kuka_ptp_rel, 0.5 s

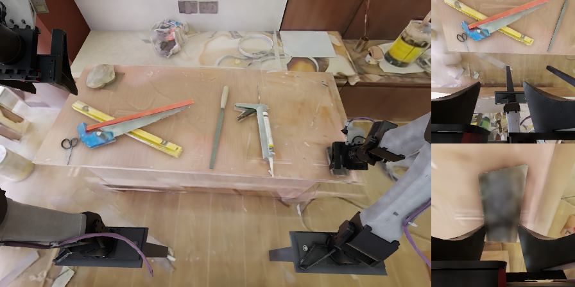R joints -30 125 50 4 -11 -28, 299 -469 17, 36 0 -93, -2 -100 -1, 63. L joints 11 87 111 -87 4 11, 278 359 452, 46 1 -89, -1 -100 -2, 87. Camera -29 2 759, 49 2 -87, 2 -100 -1

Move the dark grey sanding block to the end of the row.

R: PTP_REL {A1 0.03, A2 0.06, A3 0.26, A4 -0.51, A5 0.08, A6 -0.37}
R: GRIP(84.5)
